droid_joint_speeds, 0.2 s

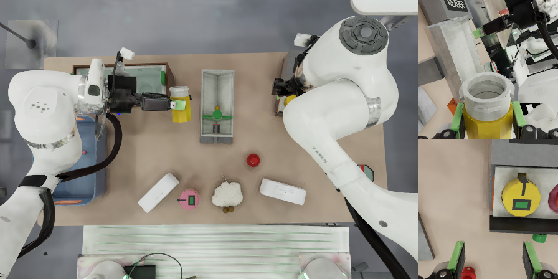R joints 5 20 13 -91 -5 110 30, 630 -229 157, -1 0 -100, -17 -99 0, 59. L joints -18 15 11 -105 -81 102 51, 597 76 248, -4 -96 -28, -36 -25 90, 47. Camera 457 -1 845, 8 1 -100, -2 -100 -1

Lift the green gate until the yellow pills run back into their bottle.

[0.21, -0.04, 0.10, 0.43, 0.02, -0.45, 0.10, 0.37, -0.01, -0.10, -0.04, -0.40, -0.07, 0.17, 1.51, 0.91]
